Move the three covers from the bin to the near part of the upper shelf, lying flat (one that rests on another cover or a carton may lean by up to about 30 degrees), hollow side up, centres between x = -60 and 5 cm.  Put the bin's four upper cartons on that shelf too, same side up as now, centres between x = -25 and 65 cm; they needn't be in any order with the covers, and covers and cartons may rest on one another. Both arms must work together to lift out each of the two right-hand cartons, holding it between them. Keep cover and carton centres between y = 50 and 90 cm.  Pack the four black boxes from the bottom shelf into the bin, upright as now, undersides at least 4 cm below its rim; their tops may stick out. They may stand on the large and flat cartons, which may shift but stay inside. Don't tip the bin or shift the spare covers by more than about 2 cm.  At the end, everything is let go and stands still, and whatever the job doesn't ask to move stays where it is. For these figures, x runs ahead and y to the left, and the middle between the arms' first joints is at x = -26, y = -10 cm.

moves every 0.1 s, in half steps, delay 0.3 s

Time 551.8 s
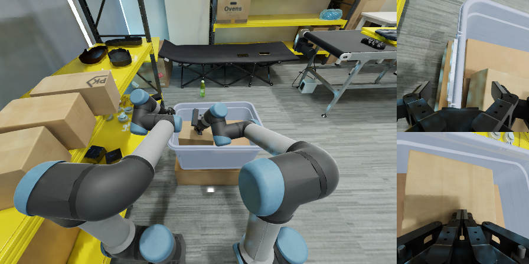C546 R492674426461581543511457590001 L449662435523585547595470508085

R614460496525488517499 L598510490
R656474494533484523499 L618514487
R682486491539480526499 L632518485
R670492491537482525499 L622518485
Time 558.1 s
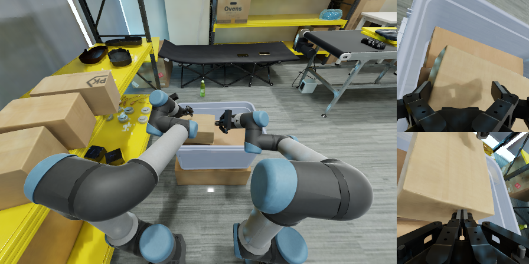C546 R523661425440559554510438578001 L476658433533582547588456515085

R486436495500494506499 L512428498499500484500
R486458495500494504499 L514452497500502488500
R486474495 L514468497500502492500
R488484496 L514480497500502494500
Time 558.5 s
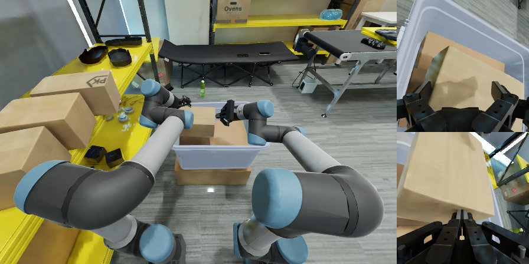C546 R523649425438558554510439578001 L476645433539579548584448517085

R488488496 L516484497
R488490496 L516486497
R488492496 L516488497
R488492494 L516488497
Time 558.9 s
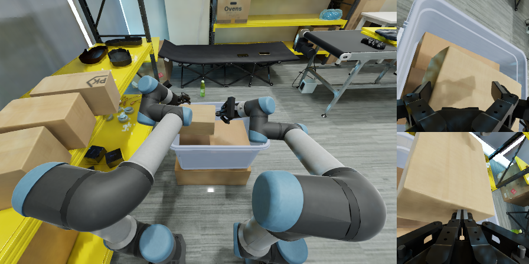C546 R523645425438558553510439578001 L475640433541578548582446518085

R488492494 L516490497
R488492494 L516490497
R488492494 L516490497
R488494496 L516490497
R486494497 L516490497
R486494497 L516490497
R488494496 L516490497
R482482489 L508478490502500496500
R477472483502494504499 L499468482502498494500
R465452469502490506499 L487446464500490488500
R454434458502486506499 L472430451499484486500
R442410442500482508499 L457406432499478482500
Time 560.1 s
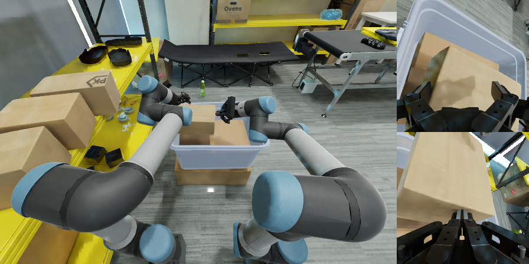C546 R523644425437557553510439578001 L475640433541577548582445518085

R431392431500478508499 L445388418499474478500
R423376421500476510499 L434374405499470476500
R419366415500474510499 L428366397499468474500
R414360411500474510499 L428360389503472478500
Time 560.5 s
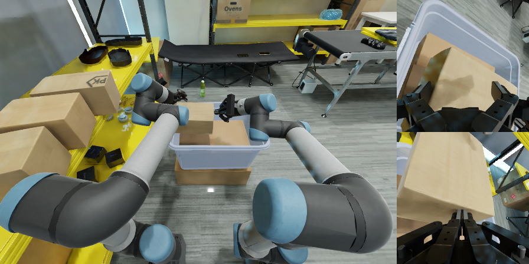C546 R519638421435556551508439579001 L471632428541575551578442523085

R412358409500472510499 L427356385507478482500
R412356407500472512499 L429354381512484488500
R412356407500472512499 L431352379514486489500
R412356405500472512499 L431352379514488491500
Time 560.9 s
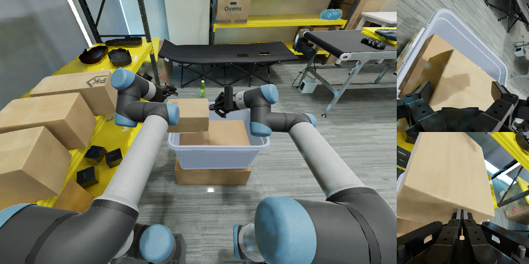C546 R512625413429554545504439579001 L463619418541572556570436532085

R412356405500472512499 L433350377514490493500
R412356405500472510499 L433352379514490495500
R410356405500472510499 L433352379514488495500
R410356405500472510499 L433352379514488497500
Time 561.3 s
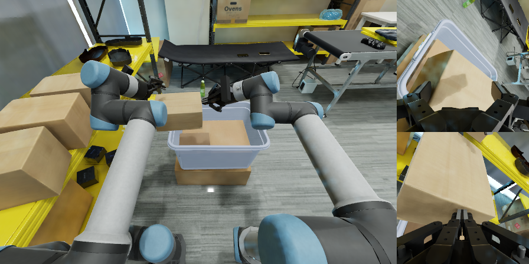C546 R502607402422551536497439579001 L452600402539567563563431535085

R410356403498472510499 L433352379514486497500
R412356403498474512499 L435352378514486499500
R412356403498474512499 L435352378512488500500
R410360403498474512499 L435356378512488500500
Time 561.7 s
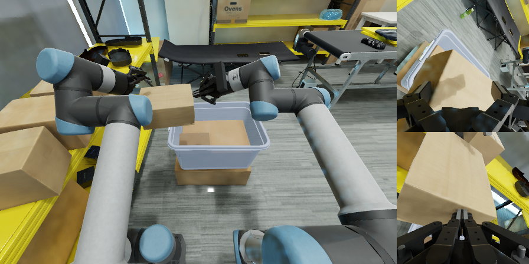C546 R493592393418549529492439579001 L444585390536564568561429535085

R406364406498472512499 L433358379512488500500
R402372406496472510499 L427366379512486500500
R396380408496472510499 L423374381512486500500
R388394410496472510499 L415386383512486500500
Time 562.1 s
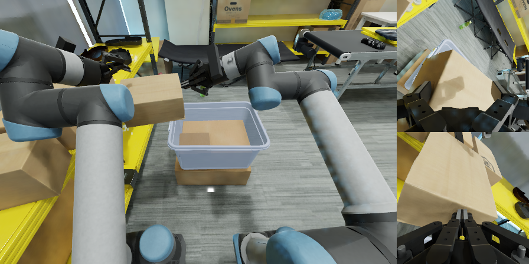C546 R482574381413545520486439578001 L433566374530560574559427535085

R382404411496474510499 L410398387512486502500
R372418413496474510499 L402412392510486502500
R367430415496472510499 L394422394508486502500
R357444416496472510499 L384436396506484500500
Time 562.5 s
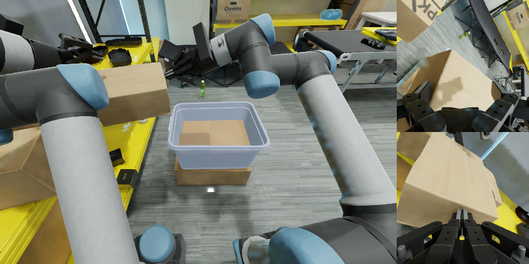C546 R471559371410542510480439576001 L423551360525557579557426535085

R349454418496472510499 L376446399506484500500
R339468418494472510499 L366460401504482500500
R331480419494472510499 L360472403504482500500
R325490421494472510499 L352482406504482500500
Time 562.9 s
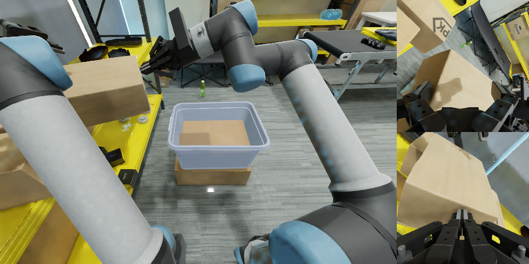C546 R456551362408539500474439575001 L409543347518555581556426538085

R319498421494472508499 L348488406504482502500
R317504421494472508499 L346492408506482502500
R315506419494472510499 L344494408506482502500
R313508419494472510499 L344496408504482502500
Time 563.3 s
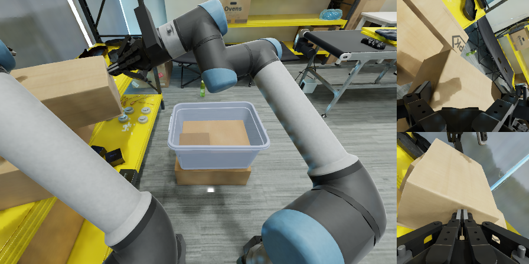C546 R437548354407536490469439573001 L391540335512555583553426542085

R313510419494470510499 L344498408504482502500
R317510419494472508499 L346498412504484502500
R321512421494472508499 L351498414504484502500
R339514426494474506499 L369502425504486502500
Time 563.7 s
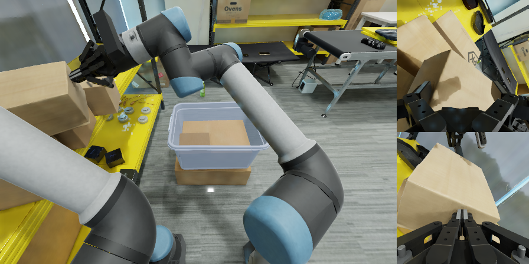C546 R416548346407532479463439571001 L372540324504554584550426545085

R357518434494478506499 L385504434504486502500
R390526444496482504499 L414514449502490500500
R414532453496486504499 L436520462502492500500
R440540462498490502499 L459528476
